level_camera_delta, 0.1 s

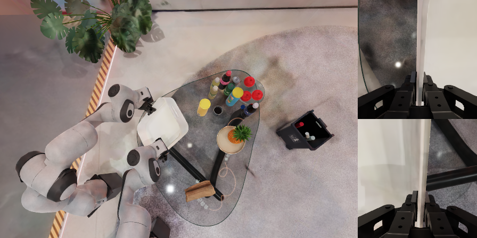R -84 1184 82, 35 93 16, 54 -6 -84, 6. L -153 1158 330, 44 90 -1, 39 -21 -90, 5. Camera 1383, 0 97 22, 100 0 0

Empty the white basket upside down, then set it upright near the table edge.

R518482497508497481494 L504476492507497482495
